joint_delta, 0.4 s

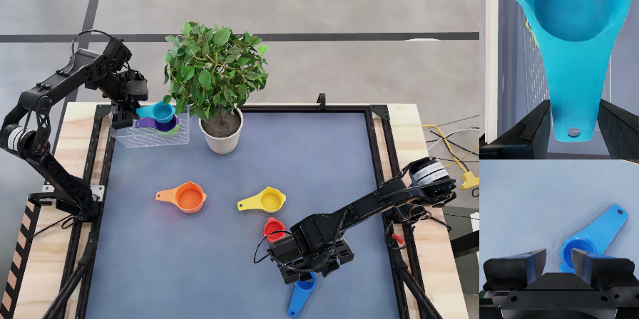R joints 21 106 66 -54 -25 93, -183 -200 53, -38 -21 -90, -32 94 -8, 32. L joints 70 95 72 -61 13 66, 287 321 116, 2 -27 -96, -100 -8 0, 32. Camera -287 13 1027, 42 -1 -91, 0 -100 1

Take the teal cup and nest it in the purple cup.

R499511485525500501501 L500510459550500501468
